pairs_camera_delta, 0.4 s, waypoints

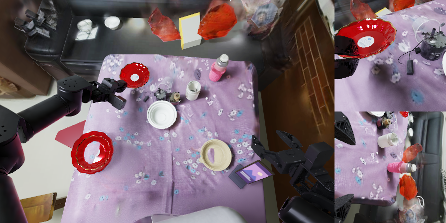R 367 78 654, -15 -57 80, 98 -17 7, 92. L -222 -140 917, 36 -23 90, -45 80 39, 2. Camera 887, 0 -33 -94

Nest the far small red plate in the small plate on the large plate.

L: position x=+2 y=-6 z=-4 rotation rx=+0.3 ry=+0.1 rz=-0.1 grip=-2
